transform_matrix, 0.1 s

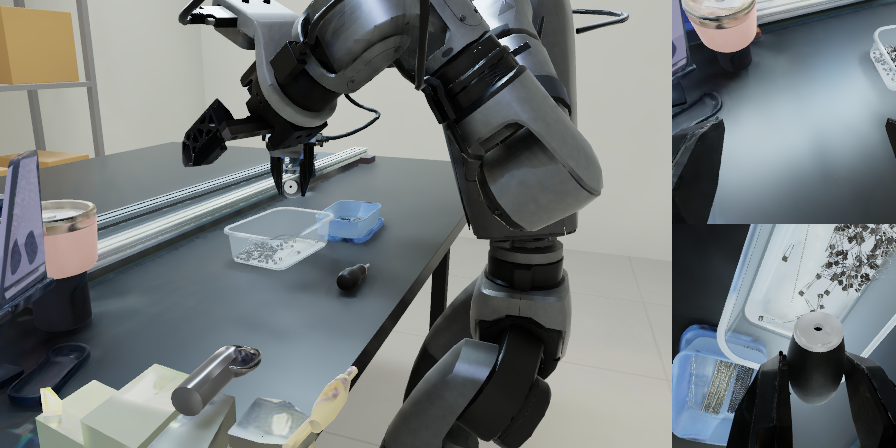R 269 -21 90, 4 -3 -100, 94 35 3, 27. L 163 282 196, 77 -30 -56, -34 -94 4, 80. Camera -97 679 269, 37 -88 -28, -92 -39 0
right matrix: -0.352 0.935 0.041 0.269 0.935 0.353 -0.033 -0.021 -0.045 0.027 -0.999 0.090; gripper: 0.027
left matrix: 0.534 -0.342 0.773 0.163 -0.163 -0.939 -0.302 0.282 0.829 0.035 -0.558 0.196; gripper: 0.080

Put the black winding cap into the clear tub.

right matrix: -0.362 0.931 0.040 0.267 0.932 0.362 0.002 -0.005 -0.012 0.038 -0.999 0.094; gripper: 0.020
left matrix: 0.535 -0.342 0.773 0.163 -0.164 -0.939 -0.302 0.282 0.829 0.035 -0.558 0.196
